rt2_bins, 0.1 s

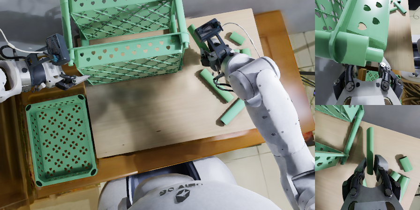R 476 -182 282, 63 23 -74, 33 -94 0, 20. L 463 180 378, 13 -84 -53, -99 -15 0, 54. Camera 201 27 1153, 15 -3 -99, -20 -98 0

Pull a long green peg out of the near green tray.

0 128 128 123 128 128 128 255 128 128 128 128 128 128 229
